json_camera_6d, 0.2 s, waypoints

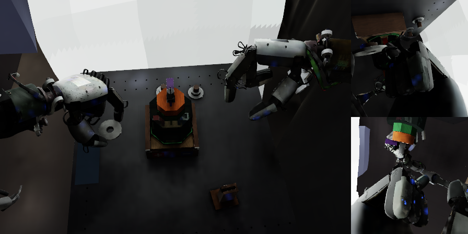R 120 -23 555, -60 71 -37, 79 59 -14, 34, tips 40 101 67, 43 41 73, 23 74 2, 36 73 -13, 47 71 -29. L -145 25 664, 68 63 38, 39 -75 54, 47, tips 33 -108 79, 31 -33 81, 25 -73 17, 41 -70 5, 56 -67 -8. Camera 690, 0 -50 -86
{"right": {"position": [0.120, -0.023, 0.555], "rotation": [-0.116, 0.378, 0.919, 0.792, 0.594, -0.144], "gripper": 0.034, "thumb": [0.040, 0.101, 0.067], "index": [0.043, 0.041, 0.073], "middle": [0.023, 0.074, 0.002], "ring": [0.036, 0.073, -0.013], "little": [0.047, 0.071, -0.029]}, "left": {"position": [-0.145, 0.025, 0.664], "rotation": [-0.618, 0.216, 0.756, 0.393, -0.748, 0.535], "gripper": 0.047, "thumb": [0.033, -0.108, 0.079], "index": [0.031, -0.033, 0.081], "middle": [0.025, -0.073, 0.017], "ring": [0.041, -0.070, 0.005], "little": [0.056, -0.067, -0.008]}}

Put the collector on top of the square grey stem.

{"right": {"position": [0.120, -0.023, 0.555], "rotation": [-0.119, 0.377, 0.918, 0.790, 0.596, -0.142], "gripper": 0.039, "thumb": [0.040, 0.099, 0.067], "index": [0.043, 0.042, 0.072], "middle": [0.023, 0.074, 0.002], "ring": [0.036, 0.073, -0.013], "little": [0.047, 0.071, -0.029]}, "left": {"position": [-0.125, -0.038, 0.597], "rotation": [-0.561, 0.135, 0.816, 0.519, -0.711, 0.474], "gripper": 0.000, "thumb": [0.033, -0.109, 0.079], "index": [0.031, -0.033, 0.082], "middle": [0.025, -0.073, 0.017], "ring": [0.041, -0.070, 0.005], "little": [0.056, -0.067, -0.008]}}
